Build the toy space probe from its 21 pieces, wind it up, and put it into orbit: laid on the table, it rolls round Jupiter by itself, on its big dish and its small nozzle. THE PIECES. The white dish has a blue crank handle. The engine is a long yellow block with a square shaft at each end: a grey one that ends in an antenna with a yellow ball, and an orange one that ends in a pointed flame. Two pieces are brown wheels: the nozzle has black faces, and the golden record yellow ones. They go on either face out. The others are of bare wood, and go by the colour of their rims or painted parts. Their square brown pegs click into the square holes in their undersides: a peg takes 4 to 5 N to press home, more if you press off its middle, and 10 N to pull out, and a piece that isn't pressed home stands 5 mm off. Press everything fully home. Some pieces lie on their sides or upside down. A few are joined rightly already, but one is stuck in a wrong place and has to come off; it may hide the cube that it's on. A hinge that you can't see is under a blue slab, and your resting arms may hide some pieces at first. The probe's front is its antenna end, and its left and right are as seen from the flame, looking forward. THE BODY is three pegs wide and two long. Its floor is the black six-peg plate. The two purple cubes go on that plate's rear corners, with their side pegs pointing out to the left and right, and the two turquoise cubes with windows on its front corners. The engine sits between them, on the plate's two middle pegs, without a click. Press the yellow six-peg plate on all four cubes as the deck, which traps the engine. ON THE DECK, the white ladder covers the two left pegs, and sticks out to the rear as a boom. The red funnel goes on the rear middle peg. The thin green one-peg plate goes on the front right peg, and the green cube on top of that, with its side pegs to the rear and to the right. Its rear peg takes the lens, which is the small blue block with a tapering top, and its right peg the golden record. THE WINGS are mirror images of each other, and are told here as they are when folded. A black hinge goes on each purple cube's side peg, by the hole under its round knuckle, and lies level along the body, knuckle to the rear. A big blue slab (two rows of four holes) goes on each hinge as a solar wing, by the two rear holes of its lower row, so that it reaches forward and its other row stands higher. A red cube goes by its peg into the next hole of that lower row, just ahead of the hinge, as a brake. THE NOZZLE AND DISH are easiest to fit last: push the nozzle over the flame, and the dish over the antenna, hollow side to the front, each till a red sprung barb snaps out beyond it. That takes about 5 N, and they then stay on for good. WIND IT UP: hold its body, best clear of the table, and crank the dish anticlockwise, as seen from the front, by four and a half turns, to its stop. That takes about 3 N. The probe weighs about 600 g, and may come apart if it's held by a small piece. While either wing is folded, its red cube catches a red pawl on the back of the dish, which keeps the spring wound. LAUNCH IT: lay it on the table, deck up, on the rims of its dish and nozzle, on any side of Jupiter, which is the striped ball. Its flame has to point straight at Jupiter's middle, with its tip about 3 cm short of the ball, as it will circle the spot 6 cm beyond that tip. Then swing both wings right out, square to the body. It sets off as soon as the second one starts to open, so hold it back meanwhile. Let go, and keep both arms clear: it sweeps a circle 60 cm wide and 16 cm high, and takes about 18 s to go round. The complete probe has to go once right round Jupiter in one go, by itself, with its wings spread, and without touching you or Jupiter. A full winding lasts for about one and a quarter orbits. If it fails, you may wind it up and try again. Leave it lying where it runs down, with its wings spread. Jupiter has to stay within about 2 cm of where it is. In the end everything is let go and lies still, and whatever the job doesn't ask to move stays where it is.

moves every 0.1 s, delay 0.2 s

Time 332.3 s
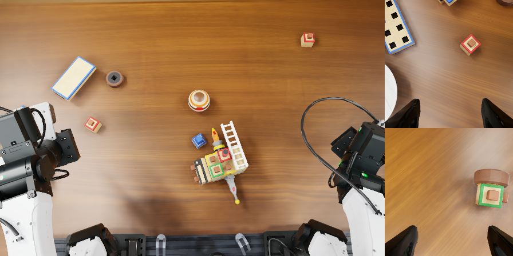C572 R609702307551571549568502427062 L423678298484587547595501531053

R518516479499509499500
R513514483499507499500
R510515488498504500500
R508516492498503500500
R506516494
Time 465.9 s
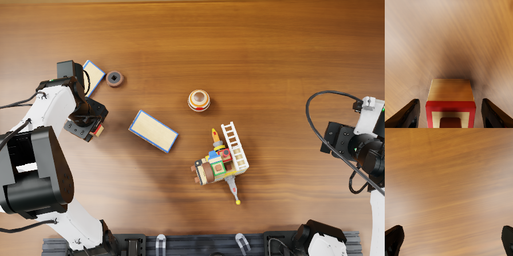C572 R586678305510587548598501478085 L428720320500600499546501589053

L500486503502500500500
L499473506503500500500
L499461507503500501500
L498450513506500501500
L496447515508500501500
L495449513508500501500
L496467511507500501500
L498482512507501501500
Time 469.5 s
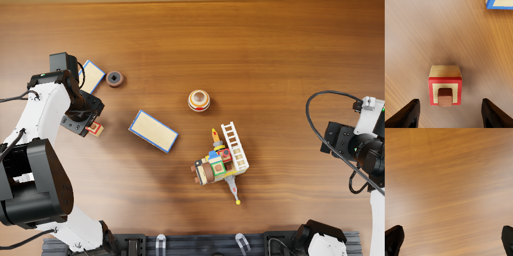C572 R586678306510587548598501478085 L428712322499600503546497589053

L501521495495499498500
L501519495495499499500
L501519495496499499500
L500519495496499499500
L500518494496500499500
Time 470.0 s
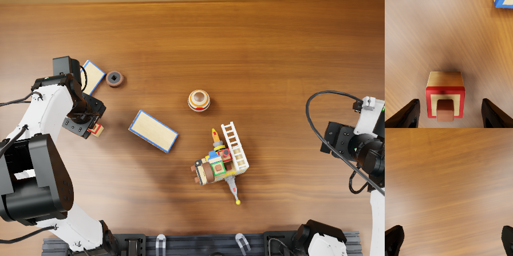C572 R586678306510587548598501478085 L428715322499600503545497589053

L501515495495501499500
L501513495495502499500
L501512496496502499500
L501510496496502499500
L501510496496502499500
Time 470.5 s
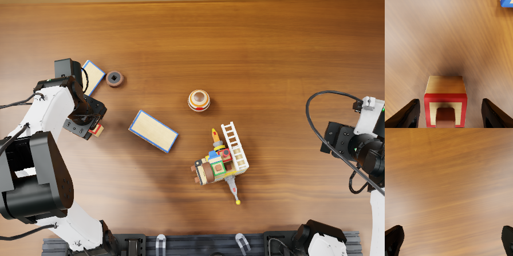C572 R586678306510587548598501478085 L428717322499600503545498589053

L501508497497502499500
L501505498
hold
hold
hold
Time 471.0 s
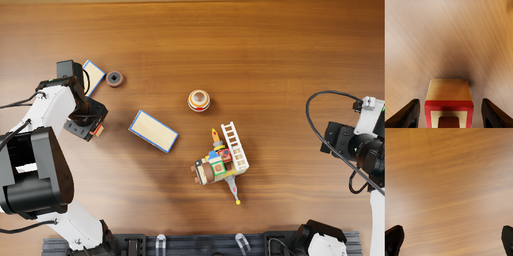C572 R586678306510587548598501478085 L428719321500600500546500589053

L500501499500500500467
L500500500500499500467
L500500500500499500485
L500500500500499500490
L500500500500499500490
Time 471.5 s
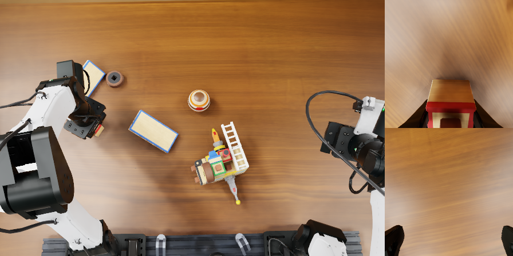C572 R586678306510587548598501478085 L428720321500600500547500588031

L500500500500500500490
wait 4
L499486503501499500490
L498472505503498500490
L497469508504498500490
L495468515507498501490
L496480514507498501490
L496490511506498501490
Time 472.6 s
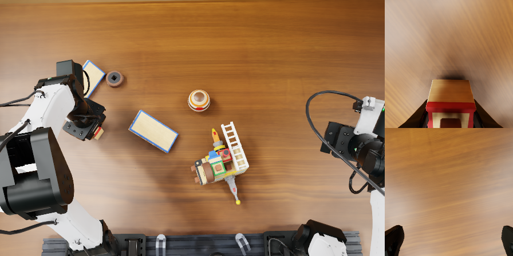C572 R586678306510587548598501478085 L429717319501600495547504588031

L497496509505498501490
L497499507504499501490
L498502503
L498504500
L499505500
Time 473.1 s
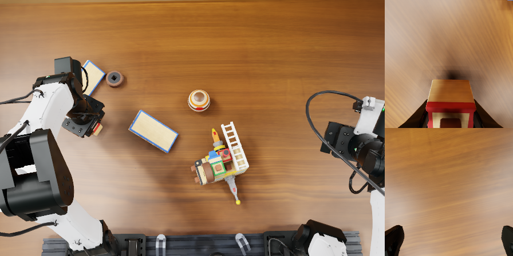C572 R586678306510587548598501478085 L428717321500600499547501588031

L498506500
L499508500
L499506499
L499503499
hold
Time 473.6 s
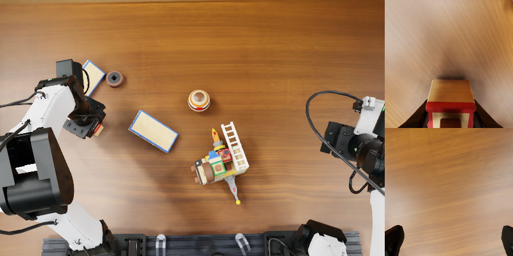C572 R586678306510587548598501478085 L428719321500600499547501588031

hold
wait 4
L499500500500499500523
L499500500500500500523
L499500500500500500514
hold
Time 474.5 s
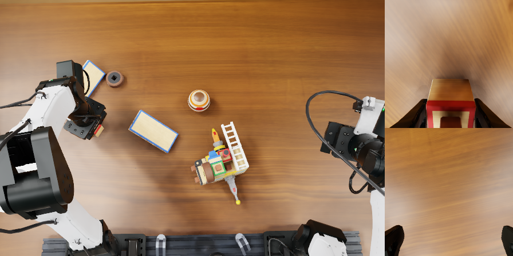C572 R586678306510587548598501478085 L428719321500600499546501589053

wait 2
L500486503501501500500
L499473506503501500500
L499461507504501500500
L498451513507501501500
L499448514507501501500
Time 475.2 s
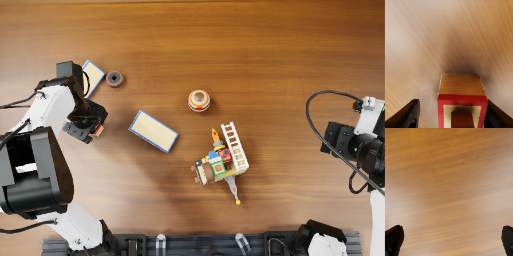C572 R586678306510587548598501478085 L428717318501600495546504589053

L500451512507501501500
L501469511506501501500
L501483511506501501500
L501492509505501501500
L501495508504501500500
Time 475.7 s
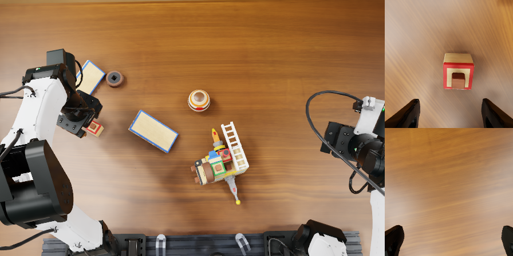C572 R586678306510587548598501478085 L428707319501600496546503589053

L501498507504501500500
L502501504
L502502501
L503501499
L502499500
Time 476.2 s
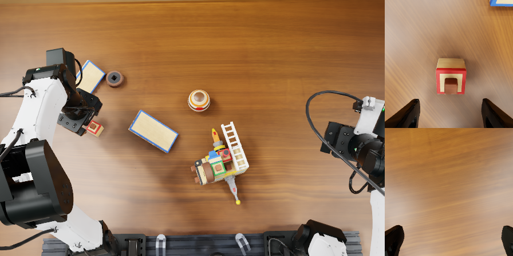C572 R586678306510587548598501478085 L428708320500600499546501589053

L502498501
L502498500
L502498500
L502498500
L502498501
L502498501
L502498501
L502498501
L502498501
L502498501
L501498501
L503506501500502501500
L504514502500503501500
L504513500
L503516498498503501500
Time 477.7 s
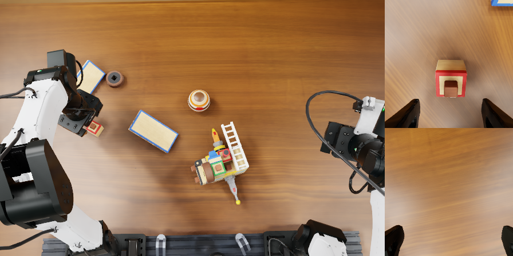C572 R586678306510587548598501478085 L428709321500600501546499589053

L502518499498503501500
L501518497497502501500
L500518496496502501500
L500519497496502501500
L500519497496502502500
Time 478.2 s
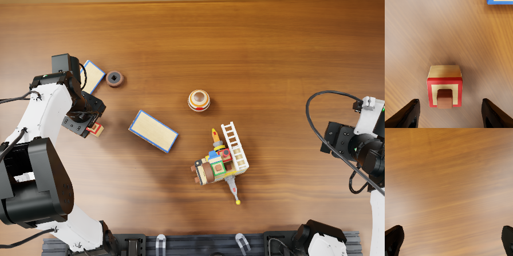C572 R586678306510587548598501478085 L429712322499600503548498588053

L500517496496502502500
L500517496496502502500
L499517496496501502500
L499515496496501502500
L498513495496499500500
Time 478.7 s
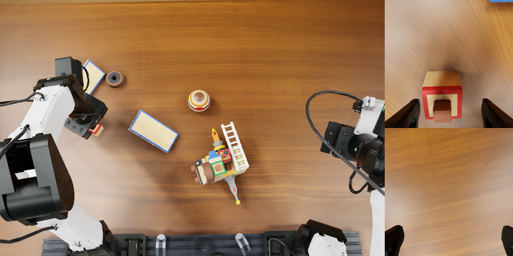C572 R586678306510587548598501478085 L429716322499600503549497587053

L498510496496498499500
L498510496496498499500
L500510496496498499500
L500509497496498500500
L500509497496499500500
L500509497497499500500
L500506498
L499503499
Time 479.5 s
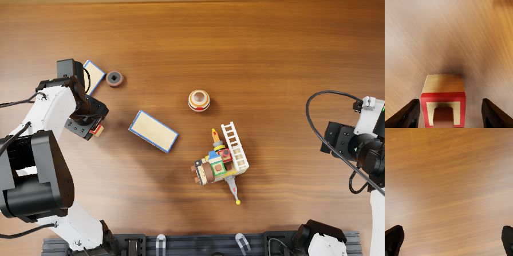C572 R586678306510587548598501478085 L429719321500600501549499587053

L499502499
hold
hold
hold
L499500500500499500467
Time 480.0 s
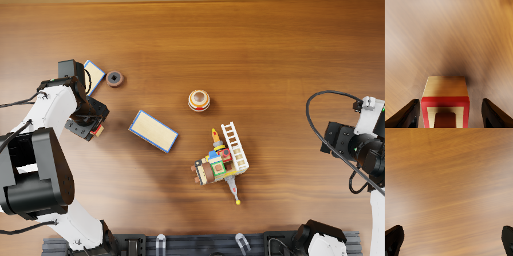C572 R586678306510587548598501478085 L429719321500600500548500588053

L499500500500499500467
L499500500500500500485
L499501500500500500490
L499501500500500500490
L500501500500500500490
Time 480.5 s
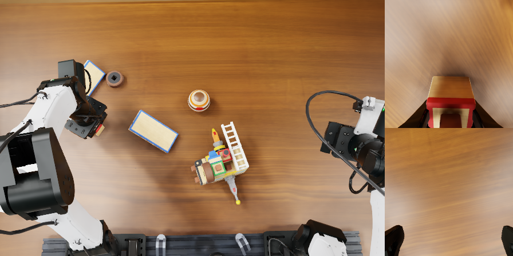C572 R586678306510587548598501478085 L429719321500600500548500588031

L499501500
L499501499
L499501500
L500501500
L500486502501501500490
L501472505503502501490
L496469505503499502490
L490467511506496503490
L491478513507497503490
L492489511506498503490
L494495508505499502490
L495499506503499502490
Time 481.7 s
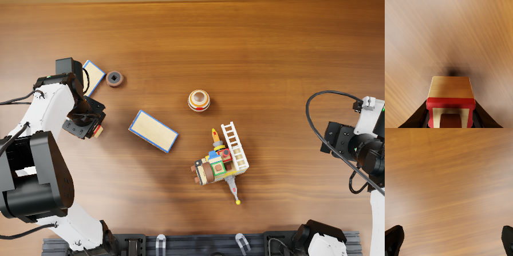C572 R586678306510587548598501478085 L429716319500600497547503588031

L496501502
L496503500
L497505499
L498507499
L498508499500500501490
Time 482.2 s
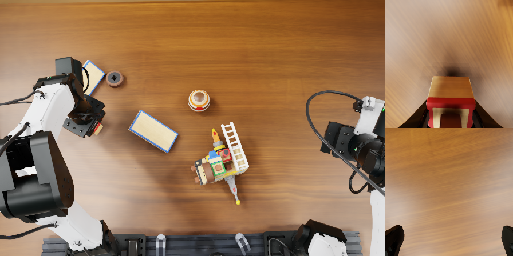C572 R586678306510587548598501478085 L429716321500600500546500589031

L498506499
L498503498
L498501499
L498500499
L498500500
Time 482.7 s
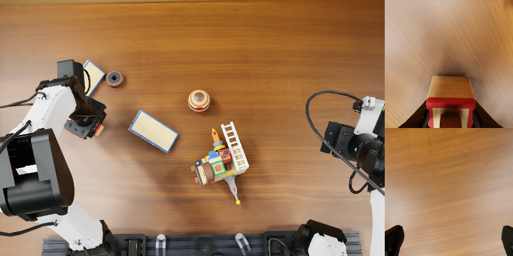C572 R586678306510587548598501478085 L429719321500600500546500589031

L498500500
L498500500
L498500500
hold
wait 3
L500500500500501500523
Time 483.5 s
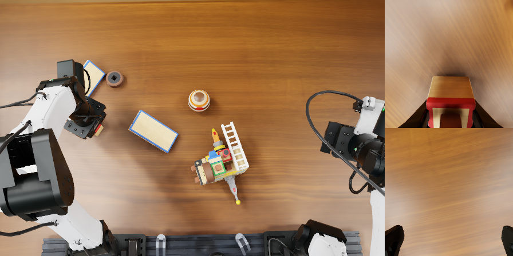C572 R586678306510587548598501478085 L428719321499600500546500589031

L500500500500501500523
L500500500500501500514
hold
hold
hold
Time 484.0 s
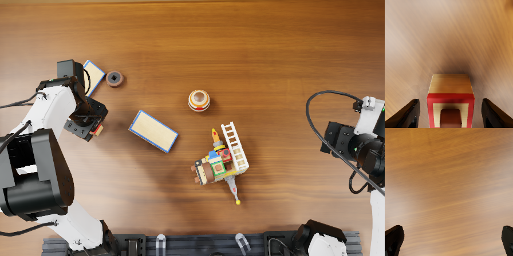C572 R586678306510587548598501478085 L428719321499600500546500589053

L500484502501500500500
L499468505503500500500
L502453513505504496500
L504440527510508493500
L504443536512513488500
L506452538512517485500
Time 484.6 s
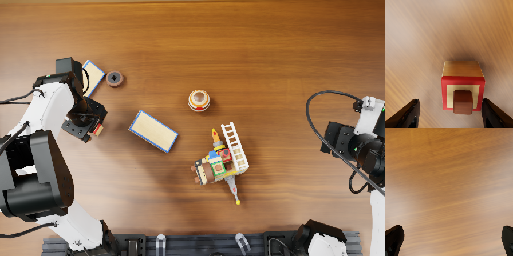C572 R586678306510587548598501478085 L428711320501600495549504587053

L505461537512520484494
L505468534511521484494
L504470532511522484494
L503467532513521485500
L502469532515521485500
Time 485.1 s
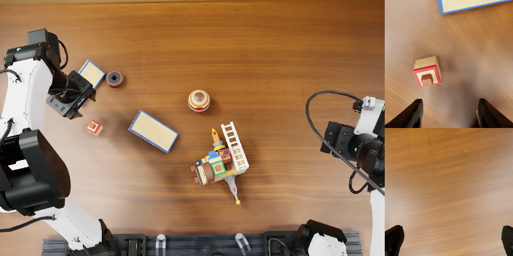C572 R586678306510587548598501478085 L427697331517599503565487575046

L502471530516521486500
L502474529517521485500
L502475529517522485500
L502478529519522485494
L501481529520521485494
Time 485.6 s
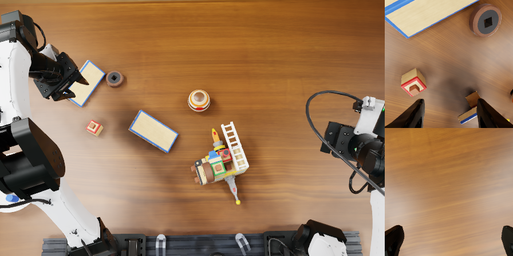C572 R586678306510587548598501478085 L424690340533594509577467555045

L500485527521520484500
L499488527522520484500
L497494527523519485500
L496497527524519485500
L495502526525518485500
